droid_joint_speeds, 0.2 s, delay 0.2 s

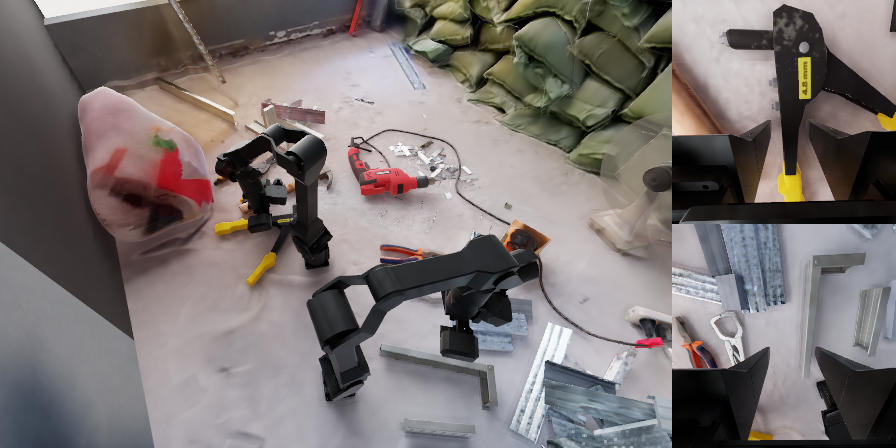R joints 10 84 71 -78 0 32, 238 -123 141, -1 0 -100, -38 -92 0, 52. L joints 132 87 44 -56 3 135, -124 313 18, 13 -7 -99, -5 -100 7, 41. Camera -39 -348 825, 11 60 -79, 98 -18 0

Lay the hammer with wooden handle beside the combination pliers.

[0.00, 0.00, 0.00, 0.00, 0.00, 0.00, 0.39, 0.01, -0.21, 0.33, -0.53, 0.00, 0.01, 0.53]
